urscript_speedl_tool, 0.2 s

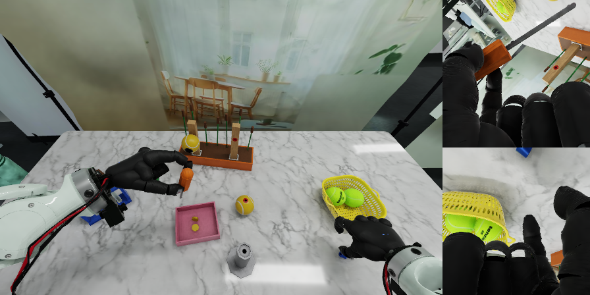R 325 535 151, -38 92 10, -24 0 -97, 34, tips 0 -120 201, 0 -165 191, -10 -130 105, 7 -131 92, 23 -123 99. L -75 326 206, 92 31 -24, 24 4 97, 18, tips -17 128 205, -27 162 189, -21 130 100, -12 126 85, 11 123 92. Camera 611, 0 74 68, 100 0 0

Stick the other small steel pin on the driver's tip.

speedl(in_tool([0.062, 0.014, -0.010, 0.01, 0.10, 0.02]), a=5) # right
rq_move(167) # right
set_thumb([0.000, 0.000, 0.000]) # right
set_index([0.000, 0.000, 0.000]) # right
set_middle([0.000, 0.000, 0.000]) # right
set_ring([0.000, 0.000, 0.000]) # right
set_little([0.000, 0.000, 0.000]) # right
speedl(in_tool([0.000, 0.000, 0.000, 0.00, 0.00, 0.00]), a=5) # left
rq_move(255) # left
set_thumb([0.000, 0.000, 0.000]) # left
set_index([0.000, 0.000, 0.000]) # left
set_middle([0.000, 0.000, 0.000]) # left
set_ring([0.000, 0.000, 0.000]) # left
set_little([0.000, 0.000, 0.000]) # left
